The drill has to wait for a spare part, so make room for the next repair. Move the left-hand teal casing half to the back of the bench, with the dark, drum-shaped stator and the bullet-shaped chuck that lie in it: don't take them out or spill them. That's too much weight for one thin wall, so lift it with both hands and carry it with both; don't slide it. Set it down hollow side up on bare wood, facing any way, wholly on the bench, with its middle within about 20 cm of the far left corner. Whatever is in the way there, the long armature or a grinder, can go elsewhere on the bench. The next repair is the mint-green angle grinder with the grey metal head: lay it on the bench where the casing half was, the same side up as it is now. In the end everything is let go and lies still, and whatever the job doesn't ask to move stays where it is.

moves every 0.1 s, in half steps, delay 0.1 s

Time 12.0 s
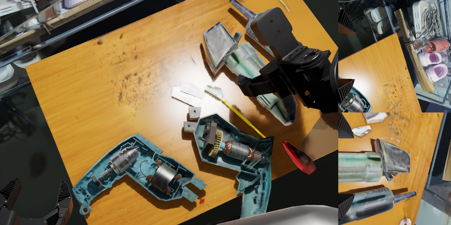C577 R540701320473586543576492565088e617636249 L445696264508563577599504487074e442626137

R426488409499482508507 L528524501487536506500
R415500401501480508500 L530524501489538504500
R406510391498480510500 L528524501489538504500
R406508391498480512500 L526526500487536504500
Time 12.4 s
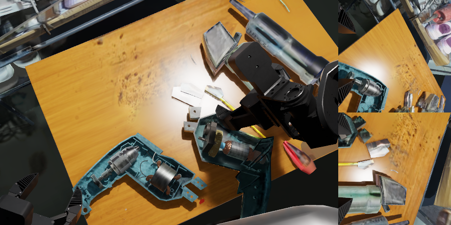C577 R526701303464585539568495573093e616638244 L450700264524569569593504463074e430627143

R408510396500480510500 L528524501487536504500
R410512396500482510500 L528524503489536506500
R413520401499488508500 L526522502489534506500
R418528406497492504500e450538459 L524520502489532504500
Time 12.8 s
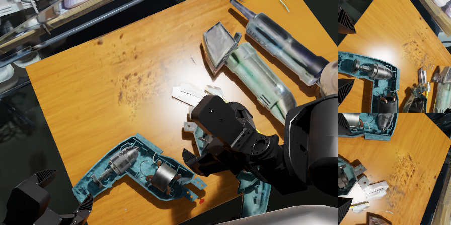C577 R509703284455582536560498580093e610643239 L457705263537575554581502441074e419628152

R429532415498496502500e448536459 L518516503493526503500
R441534426 L514514502495520503500
R460528447 L510510502496514501500
R471518465 L506506501496510501500
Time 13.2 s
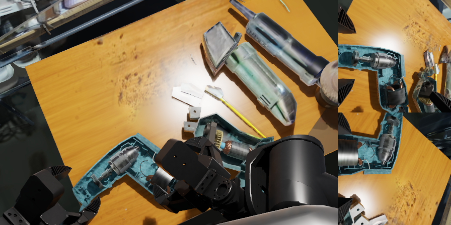C577 R497709270454582534558499581093e602649233 L460708263544578545571500429074e413629159

R488508486 L500504500
R495502493
hold
hold
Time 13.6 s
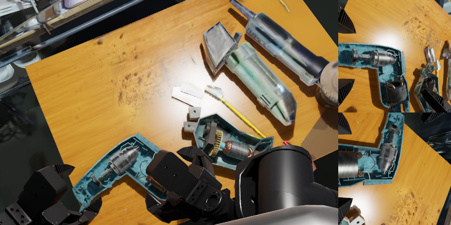C577 R495710269454582534558499581093e600650232 L460708263544579543569500428074e412630161

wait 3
R500510500 L500510502
R500520500498500500500 L501520504
R498540498 L507536509
R496554501 L514548514
R494560501498498500500 L516554515
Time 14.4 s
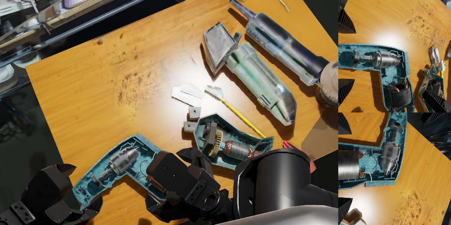C577 R495717269454582533559500581093e600650232 L461715264544579542569500428074e413632163

R493556503 L515550517
R495538505 L512536512
R496526501 L511522510
R495510503500500500460 L507510507502500500460
